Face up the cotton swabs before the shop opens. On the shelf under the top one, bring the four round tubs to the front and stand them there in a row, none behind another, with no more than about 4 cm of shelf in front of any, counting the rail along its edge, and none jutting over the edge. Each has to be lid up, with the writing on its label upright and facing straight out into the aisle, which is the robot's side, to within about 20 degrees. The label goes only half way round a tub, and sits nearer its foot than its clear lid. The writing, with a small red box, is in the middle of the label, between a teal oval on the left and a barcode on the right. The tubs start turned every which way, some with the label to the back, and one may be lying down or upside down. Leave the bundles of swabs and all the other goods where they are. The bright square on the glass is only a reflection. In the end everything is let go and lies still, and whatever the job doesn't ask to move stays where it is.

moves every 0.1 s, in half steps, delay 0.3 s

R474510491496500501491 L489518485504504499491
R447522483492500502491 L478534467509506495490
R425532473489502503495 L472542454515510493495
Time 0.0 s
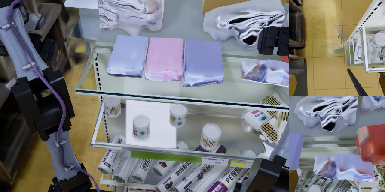C545 R586602399509555583599500489093 L420629420506587549599500487093

R449524469492508502500 L482512468520512498500
R462524463492514502500 L493502477527518500500
R464532463490516503500 L495508476529520500500
R447542462489512503500 L489526464530518495500
R467532468490514503500 L495512476527516498500
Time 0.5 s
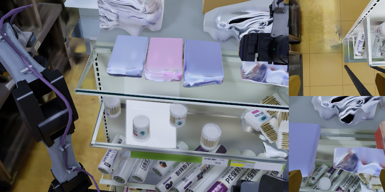C545 R573605397505559581600500494085 L414639413509587548599497487083

R478532467492520502500 L499512482529518500500
R475536466492520502500 L498514480532520501500
R454544459490514501500 L493528464531516499500
R480532468494518500500 L497512478527514500500
R487532471496522499500 L501512483528516502500
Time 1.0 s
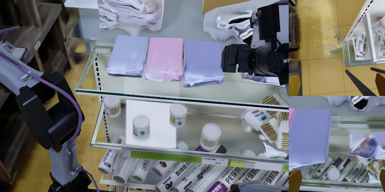C545 R559612391501564577600502498085 L410649404515583554598494482083

R483538472496522499500 L501514483532518501500
R460546464496514499500 L497530470531514499500
R480536475498516499500 L502518479527514500500
R485536479499520496500 L503520482529514500500
R479540479499522496500 L501526481531514499500
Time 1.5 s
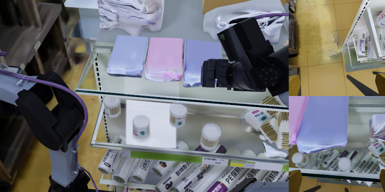C545 R547619384497568573600504500085 L406658396518577561598494479083

R458550473498516494500 L498542471532512495500
R474542483498516492500 L501528483526510496500
R479540487502518493500 L506506498522510497500
R474542489504516493500 L512486511519508501500
R461548482506512492500 L512482511516504497500
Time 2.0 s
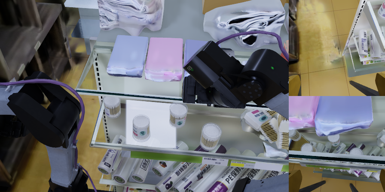C545 R536626379497571571600504499085 L403668389521571567597496474083

R476538490506512492500 L511484509515502493500
R475540499508514491500 L511484509512500492500
R471540507508514493500 L513484509512500492500
R452550508510510493500 L511486509512498492500
R463538509511508495500 L511484509512498492500
